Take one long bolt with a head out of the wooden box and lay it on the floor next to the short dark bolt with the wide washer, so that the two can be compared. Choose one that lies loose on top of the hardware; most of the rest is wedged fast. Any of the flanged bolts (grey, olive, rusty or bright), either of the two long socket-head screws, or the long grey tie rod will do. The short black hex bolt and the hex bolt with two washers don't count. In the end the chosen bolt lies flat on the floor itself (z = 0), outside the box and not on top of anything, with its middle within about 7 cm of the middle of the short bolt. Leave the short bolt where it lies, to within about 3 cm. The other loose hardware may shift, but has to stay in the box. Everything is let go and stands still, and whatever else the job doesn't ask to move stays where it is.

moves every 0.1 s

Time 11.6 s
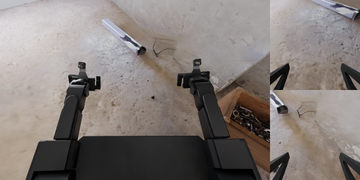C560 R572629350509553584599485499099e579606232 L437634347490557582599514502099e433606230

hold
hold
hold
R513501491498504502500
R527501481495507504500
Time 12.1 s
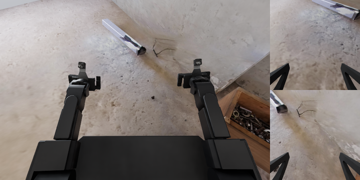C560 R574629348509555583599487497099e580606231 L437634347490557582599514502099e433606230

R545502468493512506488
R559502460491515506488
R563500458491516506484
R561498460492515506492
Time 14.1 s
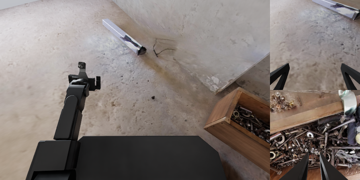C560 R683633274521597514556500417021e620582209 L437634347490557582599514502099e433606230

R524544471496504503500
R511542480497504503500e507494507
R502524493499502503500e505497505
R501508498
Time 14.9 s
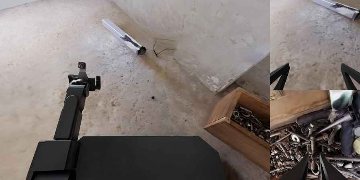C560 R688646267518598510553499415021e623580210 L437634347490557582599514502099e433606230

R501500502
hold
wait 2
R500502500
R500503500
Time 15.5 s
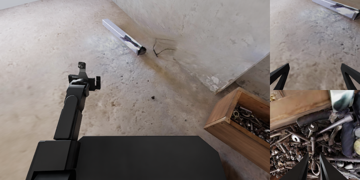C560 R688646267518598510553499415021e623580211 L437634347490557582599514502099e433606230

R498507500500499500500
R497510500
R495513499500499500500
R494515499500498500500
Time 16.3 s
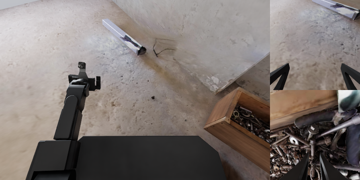C560 R689650267520597512555499417021e623580212 L437634347490557582599514502099e433606230

R492514498
R492513498
R493512498
R493512499
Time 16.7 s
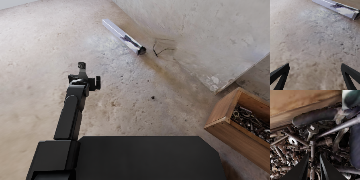C560 R688652267519597512555499417021e623580213 L437634347490557582599514502099e433606230

R493511499
R493511498
R493509498
R493509499
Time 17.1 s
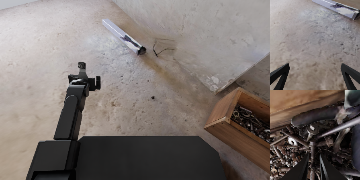C560 R688653267519597512555499417021e623580213 L437634347490557582599514502099e433606230

R493508499
R494507499
R494507499
R494507499
R494506499
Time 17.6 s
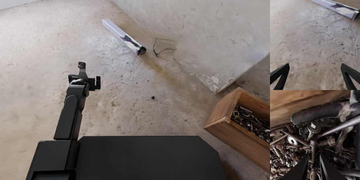C560 R687655267519598512555499417021e623581213 L437634347490557582599514502099e433606230

R497504499
hold
hold
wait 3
R501500499500500500479
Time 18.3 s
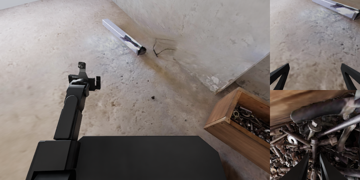C560 R687655267519598512555499417015e622581213 L437634347490557582599514502099e433606230

R500500499500500500479
R500500499500500501491
R500501499500500501494
R500501499500500500494
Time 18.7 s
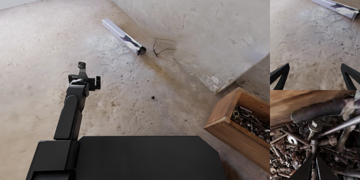C560 R687655267519598512556499417007e622581213 L437634347490557582599514502099e433606230

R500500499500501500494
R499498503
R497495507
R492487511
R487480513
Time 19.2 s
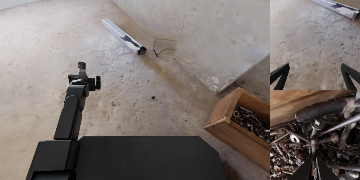C560 R685652269517598510554500416004e622582213 L437634347490557582599514502099e433606230

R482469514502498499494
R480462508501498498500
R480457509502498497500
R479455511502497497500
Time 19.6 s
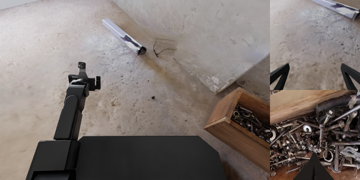C560 R676640272515598509554500416000e619584208 L437634347490557582599514502099e433606230

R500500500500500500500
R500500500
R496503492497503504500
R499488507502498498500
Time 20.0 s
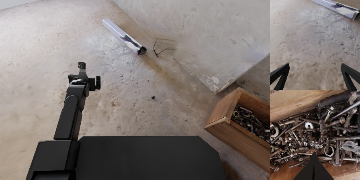C560 R675639272514599508554500416000e618584207 L437634347490557582599514502099e433606230

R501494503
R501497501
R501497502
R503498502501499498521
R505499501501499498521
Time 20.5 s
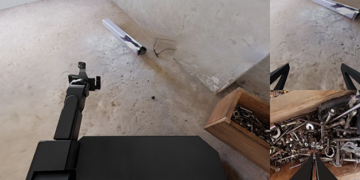C560 R675638272515598510554500416011e618584207 L437634347490557582599514502099e433606230

R512505499501498498517
R518511498501497498500e512489502
R523514495500498498500e515487505
R526511495499497497500
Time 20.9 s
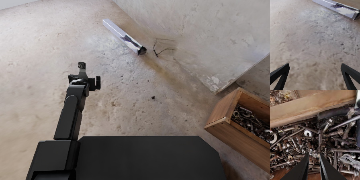C560 R681642272519597513559500419020e621581208 L437634347490557582599514502099e433606230

R516509495
R508507498
R504501503
R504498504
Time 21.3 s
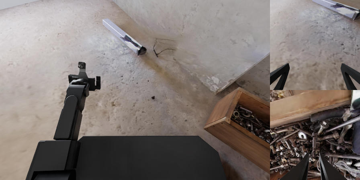C560 R684645270518598512558499419020e622580209 L437634347490557582599514502099e433606230

R504496504
R503496504
R503497504
R503497504
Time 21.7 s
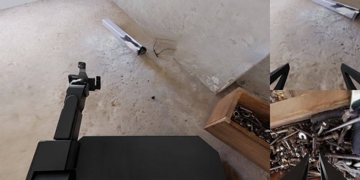C560 R684644271518598512558499419020e623580209 L437634347490557582599514502099e433606230

R502498503
R501499502
hold
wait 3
R500502500
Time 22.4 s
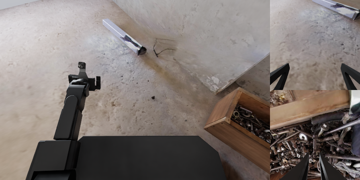C560 R685644272519597513558500419020e623580210 L437634347490557582599514502099e433606230

R500504500
R500511499
R500516499
R499520498
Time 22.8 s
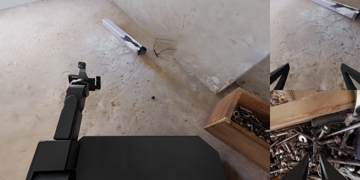C560 R685647272519597514559500419020e623580211 L437634347490557582599514502099e433606230

R498521497498501501500
R497519497
R497516497
R497513496
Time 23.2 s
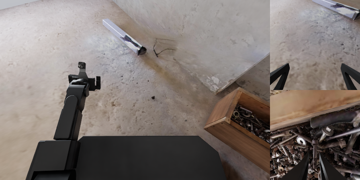C560 R686652272519597513558500418020e623580214 L437634347490557582599514502099e433606230

R497511496
R497509497
R497508498
R497508498
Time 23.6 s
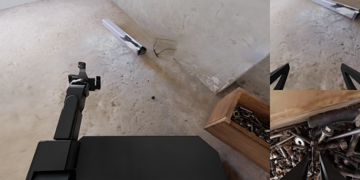C560 R686654272519597513558500418020e623580215 L437634347490557582599514502099e433606230

R497508498
R497507498
R497507498
R496507498
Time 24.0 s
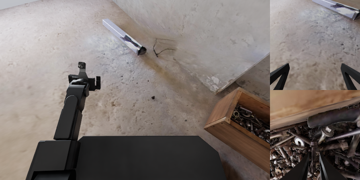C560 R686655272519597513558500419020e623580215 L437634347490557582599514502099e433606230

R497507498
R497507498
R497507498
R497507497
R497507497
R497507496
R497507497
R497507497
R497507497
R497507497
R497507497
R497507497
R497505497
R497503498
R496503498499500501494
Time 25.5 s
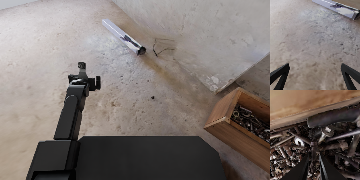C560 R686655272518597513558500418019e623580215 L437634347490557582599514502099e433606230

R496503499499500500494
R497503499
R496503500
R496503500
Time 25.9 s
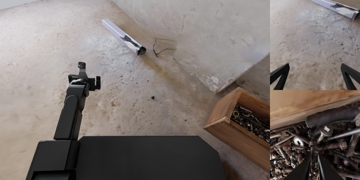C560 R686655272519597512557499418014e623580215 L437634347490557582599514502099e433606230

R496503500
R496504500
R497504499
R497503499
R497503498
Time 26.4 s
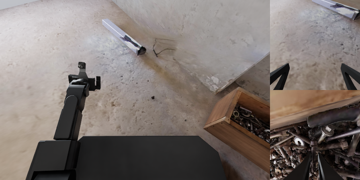C560 R685655272519597512558499418014e623581215 L437634347490557582599514502099e433606230

R498503499
R498503499
R498502499
R498502499
R498502500
R498502500
R499502499
R499502500
R499502500
R499502499
R499502499
R499502500
R499502500
R499502499
R499502499
R498502500
R498502499500500501486
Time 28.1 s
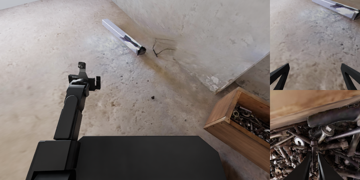C560 R685655272519597512558499418010e623581215 L437634347490557582599514502099e433606230

R499502499500500501486
R499502499500500500494
R499502499500500500494
R499501499500500501494
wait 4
R500498499
R500494500
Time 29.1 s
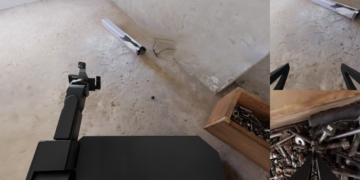C560 R684655272518598513558500419007e623581215 L437634347490557582599514502099e433606230

R501488500
R503483500
R504473501500500497494
R505464503500500496494
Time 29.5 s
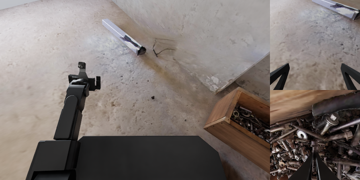C560 R681653271514598510557500418007e622582213 L437634347490557582599514502099e433606230

R502457510502498495494
R498455513502498495494
R492457514502498495494
R489459515502498495494
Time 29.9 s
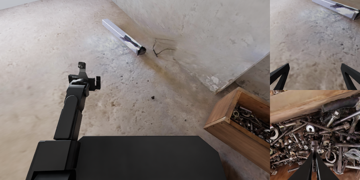C560 R675641274514599510557501418007e620582209 L437634347490557582599514502099e433606230

R497470511502498495494
R506480507502498495494e506493495
R511487501501500495494e508492496
R511488499500499496494
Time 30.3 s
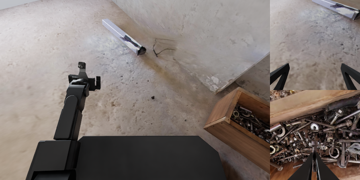C560 R673638275515598512557502418006e619583207 L437634347490557582599514502099e433606230

R510487502500498496494
R511486503500499496494
R510488502500499496494
R506493501
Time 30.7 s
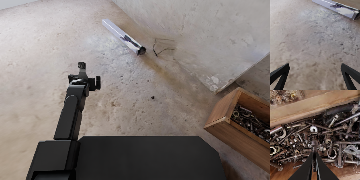C560 R675635276517598513558500418006e621581207 L437634347490557582599514502099e433606230

R502498499
hold
hold
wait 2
R486499508500499500494
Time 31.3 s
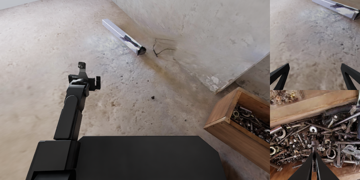C560 R675634276518598512558499418006e620582207 L437634347490557582599514502099e433606230

R470499515500497499494
R449500526502494499494
R433506531503494501494e482517502
R427505535503493501494e484516506
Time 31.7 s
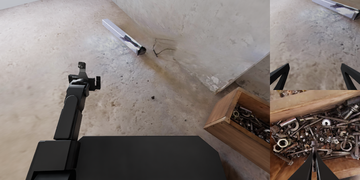C560 R657634284520597513561498421006e616586207 L437634347490557582599514502099e433606230

R431499535502491500494
R432498535503492500494
R428500538504493501494
R428498540505493501494e486515526
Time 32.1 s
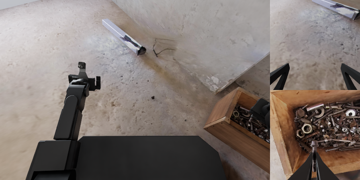C560 R632635294521597515568497426006e610592213 L437634347490557582599514502099e433606230

R429497540504493501494e489512530
R431496538503492500494
R430496540504493501494
R426499538503493503494
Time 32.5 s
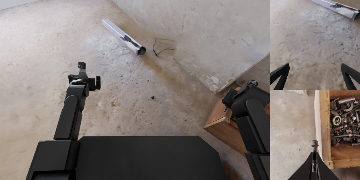C560 R608634307521596518574497432006e604596224 L437634347490557582599514502099e433606230

R428499536503493502494e477512540
R431497537503494501494e476509543
R433497536502492500494
R429504536502494502494
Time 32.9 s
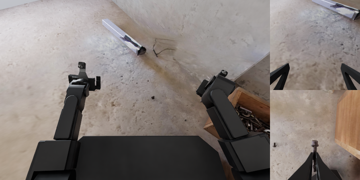C560 R583634319520595523579498439006e594600238 L437634347490557582599514502099e433606230

R430509534501494501494
R434519532501494501494
R438526532501494500494
R444541525499495501494
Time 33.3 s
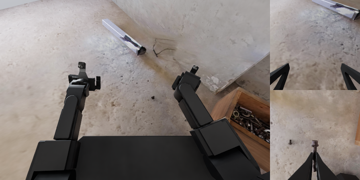C560 R560642331519594529584500445006e577604249 L437634347490557582599514502099e433606230

R449551522498495501494
R463560514497497500494
R471565510497499501494
R482566506496501501494
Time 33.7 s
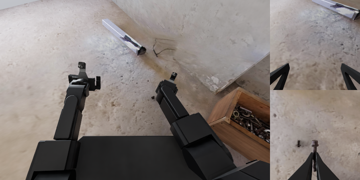C560 R547661337518593532587500451006e563604253 L437634347490557582599514502099e433606230

R488565503495502501494
R491552501496502501494
R491542499495501501494
R490531499497501502494e491487527
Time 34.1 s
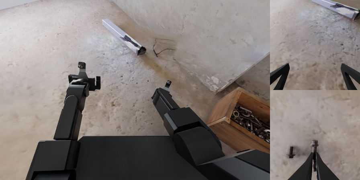C560 R545684338518594530586500449006e556601262 L437634347490557582599514502099e433606230

R490523500497501502494
R493514503
R491511502
R489506500
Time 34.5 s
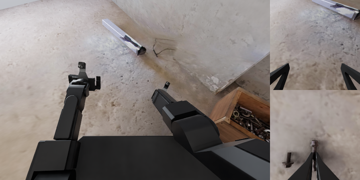C560 R545689340519593531586499450006e555597270 L437634347490557582599514502099e433606230

R491506494497501501494
R492504495
R492504495498500502494
R492504494498500502494
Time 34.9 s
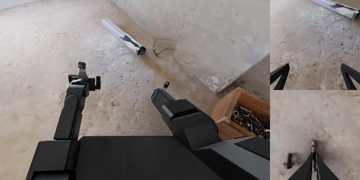C560 R544689340519593530586498450006e554596271 L437634347490557582599514502099e433606230

R492504495
R492504495
R492504495
R492504495
R492504495
R492504495
R492504495
R493504495
R492504495498500502514
R493503495498500502513
R493503495498500502511
R494499498
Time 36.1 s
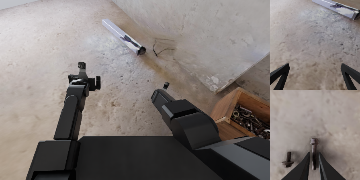C560 R544690339518594529586498450017e554597270 L437634347490557582599514502099e433606230

R494489499
R494479500
R496462507503499500500
R499450512504499500500
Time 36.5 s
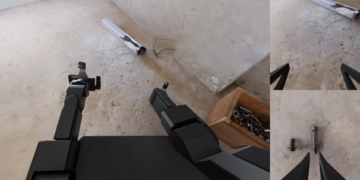C560 R540682335516596522586498448017e555600264 L437634347490557582599514502099e433606230

R503442516507499499500
R506440514506499499500e526503494
R502462510505498500500e520500499
R503482510505497499500
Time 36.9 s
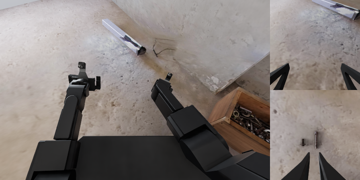C560 R541665339517595527586500449017e561602261 L437634347490557582599514502099e433606230

R501497502
R502499500
hold
hold
R502499501
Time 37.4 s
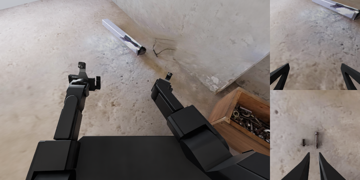C560 R541665339517595528586500449017e561602261 L437634347490557582599514502099e433606230

R502500500
R502500500
hold
hold
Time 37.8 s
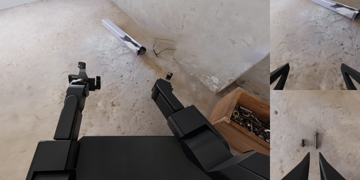C560 R542665339517594528586500449017e562602261 L437634347490557582599514502099e433606230

hold
hold
hold
hold
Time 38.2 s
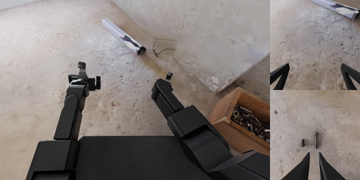C560 R542665339517594528586500449017e562602261 L437634347490557582599514502099e433606230

hold
hold
hold
hold
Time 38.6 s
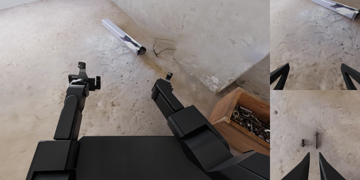C560 R542665339517594528586500449017e562602261 L437634347490557582599514502099e433606230

hold
hold
hold
hold
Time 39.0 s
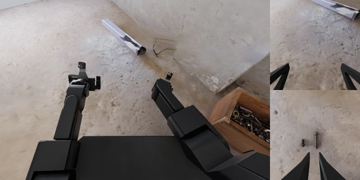C560 R542665339517594528586500449017e562602261 L437634347490557582599514502099e433606230

done
